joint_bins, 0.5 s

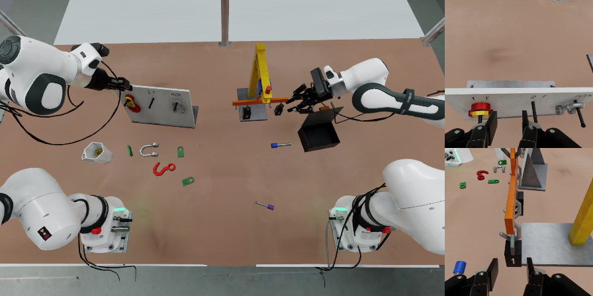R joints -77 79 78 -140 -45 143 -61, 448 -276 142, -7 79 -61, 100 8 -1, 41. L joints -48 -37 38 -157 20 152 -20, 449 399 282, 38 -29 -88, -16 -95 25, 35. Camera -53 19 935, 36 1 -93, -1 -100 -1

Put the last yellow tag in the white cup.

128 128 128 128 128 128 128 118 106 123 154 129 185 111 93 103
